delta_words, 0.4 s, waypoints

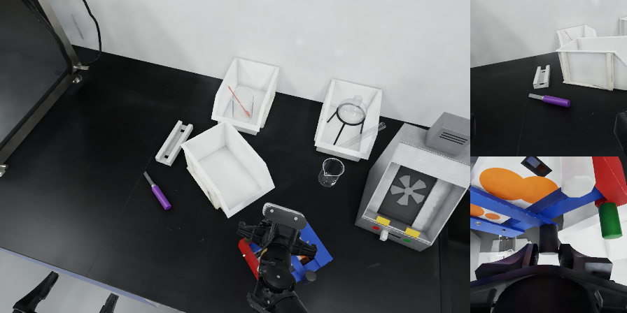R 97 669 252, 16 62 77, -96 -7 26, 22. L -281 623 102, 32 6 94, 93 19 -33, 98. Camera 790, 0 84 54, 100 -1 0

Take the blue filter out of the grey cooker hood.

R right 3 near 1 tipaway 1 cw 5 tipright 5 close 22 L right 0 tipaway 0
